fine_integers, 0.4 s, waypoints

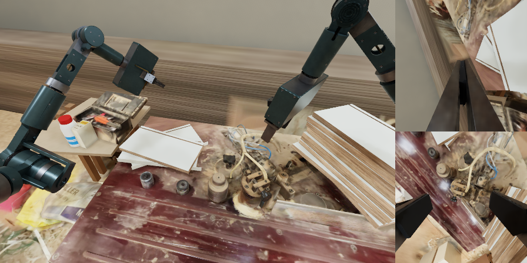R 504 -211 360, 13 12 -98, 69 -73 0, 80. L 774 146 361, 45 -58 -68, -46 50 -73, 0. Base. Camera 105 -1 684, 77 0 -64, 1 -100 0
50382,-21121,36050,-28513,-11312,-2538,8000,77363,14566,36104,-9450,25096,-11185,0,0,0,0

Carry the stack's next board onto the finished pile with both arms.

50375,-21141,36048,-28517,-11309,-2535,8000,77365,14566,36105,-9454,25096,-11198,0,-16,-1959,-385
